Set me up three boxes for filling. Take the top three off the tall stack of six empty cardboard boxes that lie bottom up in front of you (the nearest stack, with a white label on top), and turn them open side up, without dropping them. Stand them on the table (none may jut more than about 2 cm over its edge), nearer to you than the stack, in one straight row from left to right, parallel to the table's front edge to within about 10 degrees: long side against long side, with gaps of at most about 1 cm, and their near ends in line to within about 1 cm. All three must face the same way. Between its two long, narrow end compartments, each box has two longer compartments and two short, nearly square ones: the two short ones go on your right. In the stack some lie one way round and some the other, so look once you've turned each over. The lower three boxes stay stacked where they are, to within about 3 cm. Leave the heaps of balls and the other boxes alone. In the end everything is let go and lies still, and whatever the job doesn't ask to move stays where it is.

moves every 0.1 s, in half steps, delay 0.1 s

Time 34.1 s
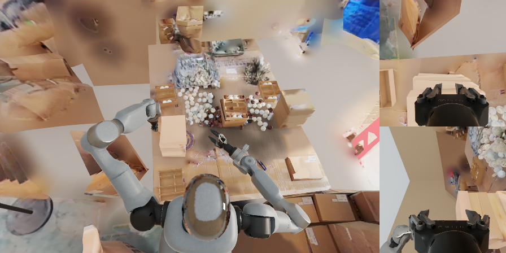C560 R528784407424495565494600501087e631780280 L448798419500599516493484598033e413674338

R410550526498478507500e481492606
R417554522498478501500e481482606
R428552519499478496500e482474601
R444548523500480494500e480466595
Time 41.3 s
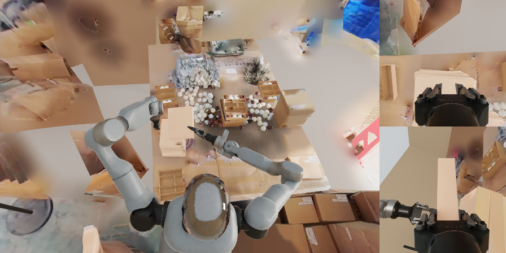C560 R500785416415503552521593530045e630753323 L452793419499599517491483598033e421667337

R503474497514504492490
R503474497516504491490
R504474499516506491490
R503476497514506492490
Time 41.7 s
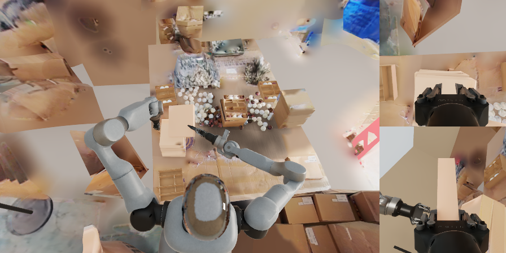C560 R501780416418502557530587540045e632751322 L452793419499599516491484598033e421667337

R503474497514506492490
R504474499516506491490
R503474497516506491490
R503476497512506492490
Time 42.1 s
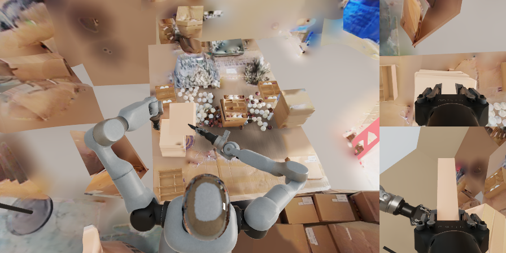C560 R502776416420501560537581547045e633749321 L452793419499599516491484598033e421667337

R501480498510504493490
R501482498511504495490
R502490499506502498490
R499492498503500497490
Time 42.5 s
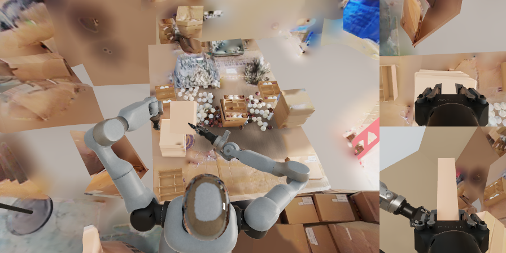C560 R502773416422500563541576550045e634748321 L452793419499599516491484598033e421667337

R502490499505502496490
R502488499507502496490
R502488499507502496490
R502488499507502496490
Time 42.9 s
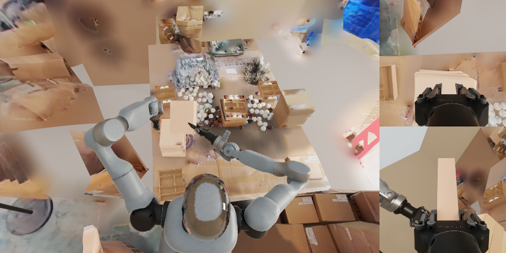C560 R503771416423500564544573552045e634746321 L452793419499599516491484598033e421667337

R501492498531502476490
R499498498554500455490
R500500500568500441490
R501498502578500433490
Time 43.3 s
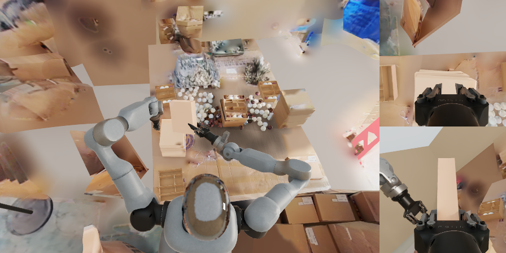C560 R503771416424500565562525574045e634741324 L452793419499599516491484598033e421667337

R498496501582500430490
R498498499582500430490
R498500499580498431490
R500502500580500431490
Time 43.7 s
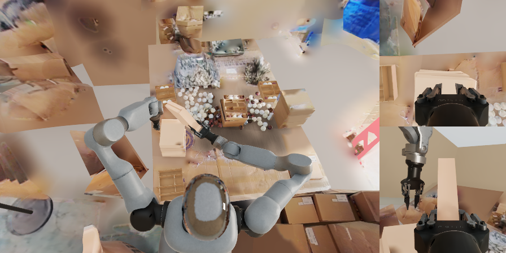C560 R503771416424500564554447565045e632732328 L452793419499599516491484598033e421667337

R501500502582500430490
R498498499582500430490
R498498501570500440490
R498498499558500450490
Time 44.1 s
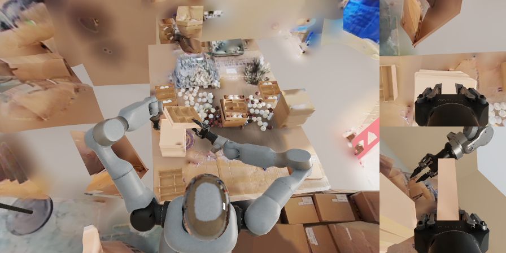C560 R503772416424501565521406526045e631726331 L452793419499599516491484598033e421667337

R500498500545500460490
R499498498535500469490
R500498500518500484490
hold
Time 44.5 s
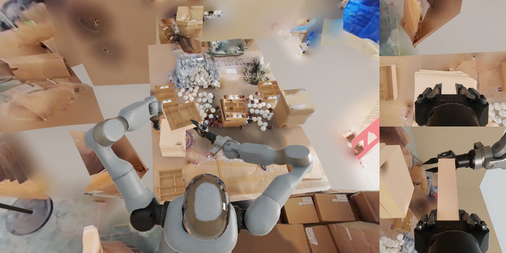C560 R503772416424501565499400501045e629722333 L452793419499599516491484598033e421667337

hold
hold
R502502493502496499490e501498498
R513512473505488496490e511492488
R533530449508480491490e526486474
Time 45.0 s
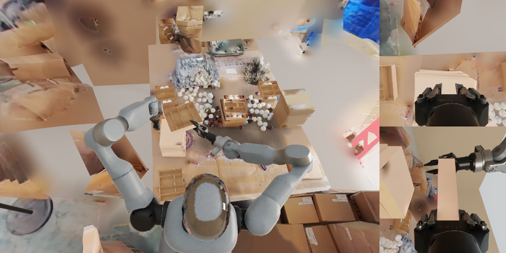C560 R503772413421501561498400499045e630720331 L452793419499599516491484598033e421667337

R555550424505472488490e536480460
R570568398500466485490e541476448
R586580375494462485490e543474442
R595588355487462485490e544476437
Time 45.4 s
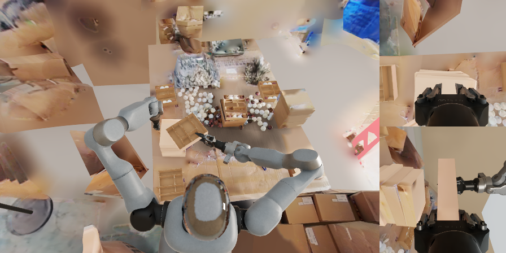C560 R515785391408508538490401496045e637716322 L452793419499599516491484598033e421667337

R602586349482464487490e542480436
R598576351476468488490e536484437
R587564368474476491490e529488444
R567544395479484494490e521492456
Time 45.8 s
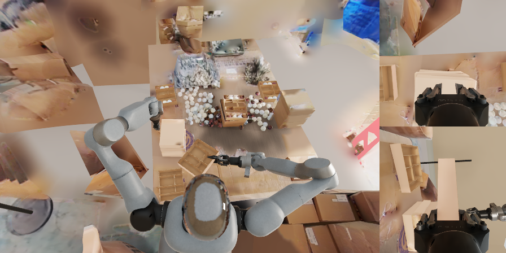C560 R536802356403520510481402509045e644713311 L452793419499599516491484598033e421667337

R542524438486490496490e513494473
R516508477493496498490e505498488
hold
hold
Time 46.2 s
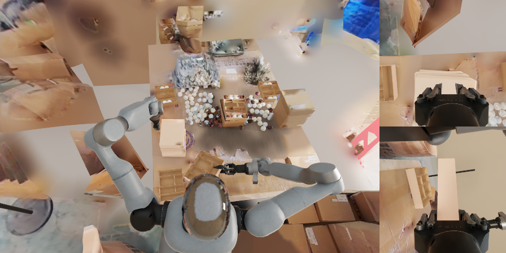C560 R539804351403522506479403513045e646712307 L452793419499599516491484598033e421667337

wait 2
L539510478496510493500e501502504
L637532420488532479500e505508511
L742544331476560461500e509514518
L672530368481544472500e508510514
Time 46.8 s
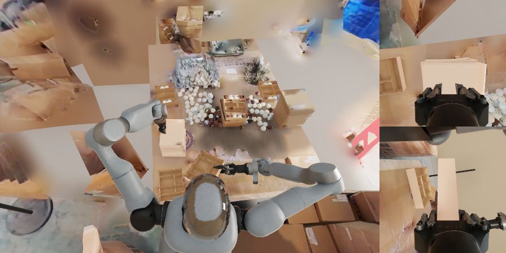C560 R539804351403522506479403513045e646712307 L478798403517598507512491599033e421668338

L675514328478548469500e508512514
L717490258472562454500e508518519
L650490308478546469500e508510514
L593482341483536476500e505508511
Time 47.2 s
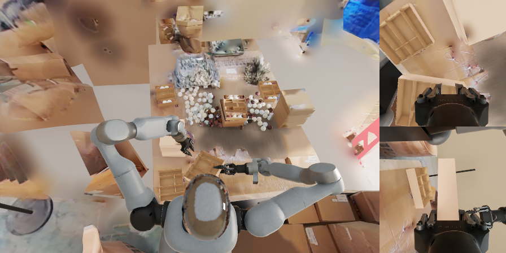C560 R539804351403522506479403513045e646712307 L512798366538591482544500590033e423671342

L578476369485530477500e503508510
L543486410490518488500e504504505
L508498479
hold
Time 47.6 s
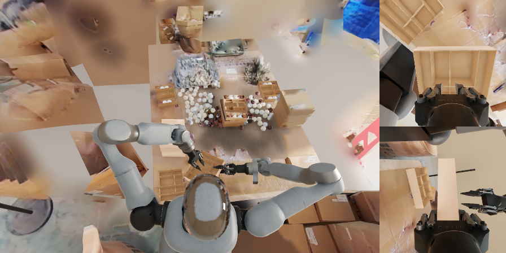C560 R539804351403522506479403513045e646712307 L522795350544585471555500584033e423672343

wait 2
L504508499
L506516498
L505522496
L504522499
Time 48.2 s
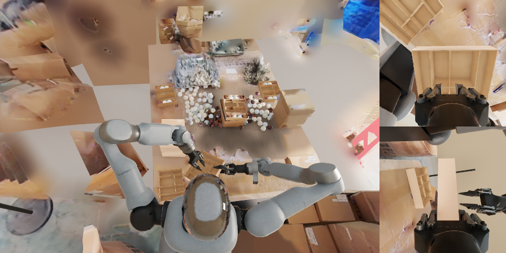C560 R539804351403522506479403513045e646712307 L523797349544585472555500584033e424673344

Re493490512 L504522499
Re492488515 L504522499
L504522499
L504522499
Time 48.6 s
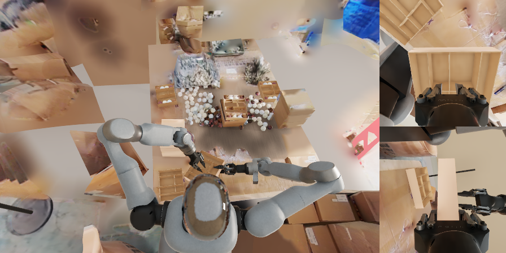C560 R539804351403522506479403513045e645711308 L524802349544585472555500584033e426676347

L504520499
L502516499
Re490488515 L502514501
Re490488517 L501510502
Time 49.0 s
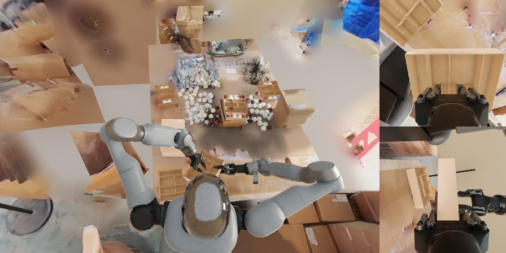C560 R539804351403522506479403513045e645710309 L524805349544585471555500584033e428677348

L500508500
L502510499
L502512499
L502512499
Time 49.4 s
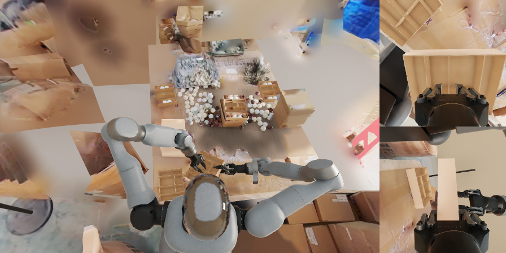C560 R539804351403522506479403513045e644709310 L525807349544585471555500584033e428678349

L501508502
Re493492512 L500504500
Re493492510
L500502500500500500467
